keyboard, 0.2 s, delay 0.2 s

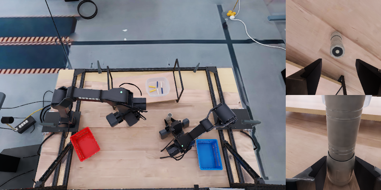R 143 984 317, -41 31 86, 90 1 43, 31. L -95 854 295, 0 100 1, -83 0 -56, 43. Camera 1005, -1 90 44, 100 1 0

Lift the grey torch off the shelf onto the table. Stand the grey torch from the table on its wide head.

R> d1 z23 L> d1 f10
